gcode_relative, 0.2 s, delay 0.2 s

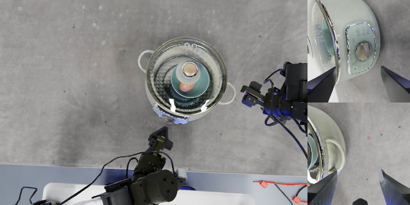R 338 -269 179, 24 14 -96, -38 -90 -23, 56. L 238 -24 144, 75 -28 -60, -55 24 -80, 59. Camera 197 -1 826, 19 0 -98, 5 -100 1

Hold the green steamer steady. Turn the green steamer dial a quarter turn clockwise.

T1 G91 G1 X0.3 Y-0.2 Z-0.3 A0.1 B0.0 C0.1 S60.4
T2 G91 G1 X-0.2 Y0.4 Z-0.9 A0.0 B0.0 C0.0 S60.2
